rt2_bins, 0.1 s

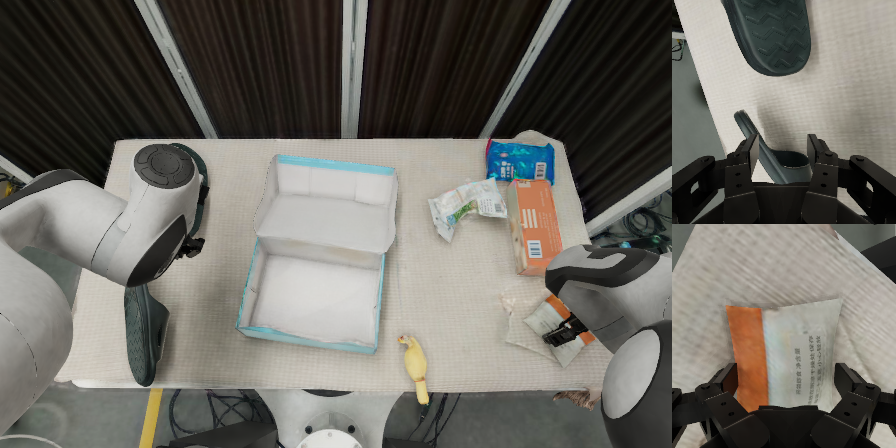R 372 -464 17, -10 10 -99, -63 76 14, 85. L 412 351 175, -4 37 -93, -12 -92 -37, 44. Camera 189 -9 903, 39 5 -92, 11 -99 -1

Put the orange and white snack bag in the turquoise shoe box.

0 128 129 127 123 123 128 0 136 124 131 110 132 109 123
